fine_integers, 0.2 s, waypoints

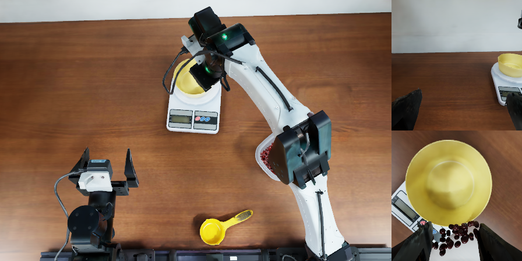R 468 11 132, 24 15 -96, 64 -77 3, 42. L 244 245 185, 99 1 -13, 1 -100 0, 95. Camera 41 31 905, 34 2 -94, -1 -100 -2
46796,1099,13226,-28643,-10381,-4319,4194,24379,24550,18500,-23557,-29,-20692,9460

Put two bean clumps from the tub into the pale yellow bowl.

48814,3094,8054,-28818,-9909,-4600,3716,24380,24548,18516,-23552,-27,-20698,9460
